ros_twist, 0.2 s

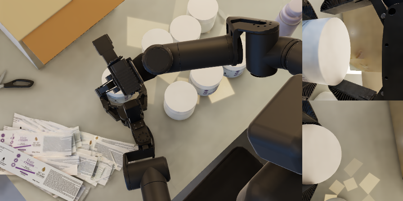R 524 38 61, 34 -6 -94, -18 -98 0, 108. L 541 33 28, 92 -34 -20, -35 -94 0, 99. Camera 119 271 1214, 24 -22 -95, -68 -74 0

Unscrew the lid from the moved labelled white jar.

right_twist: {linear: {x: 0.003, y: -0.002, z: 0.002}, angular: {x: -0.01, y: 0.01, z: -0.02}}
right_gripper: {position: 0.104}
left_twist: {linear: {x: 0.000, y: 0.000, z: 0.000}, angular: {x: 0.00, y: 0.00, z: 0.00}}
left_gripper: {position: 0.058}
